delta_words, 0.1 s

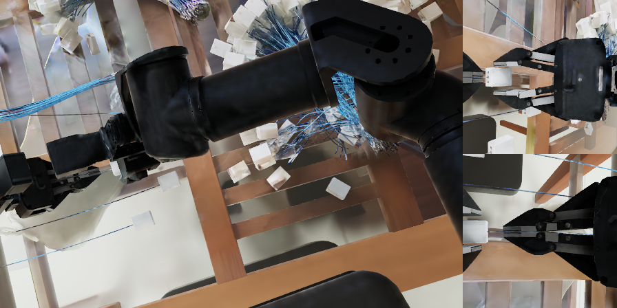R -179 890 139, -32 94 -12, -35 0 94, 32. L -237 883 120, 77 57 28, 34 0 -94, 1. Camera 909, 0 98 17, 100 0 0

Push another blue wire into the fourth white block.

R right 0 tipaway 0 open 7 L right 0 close 1
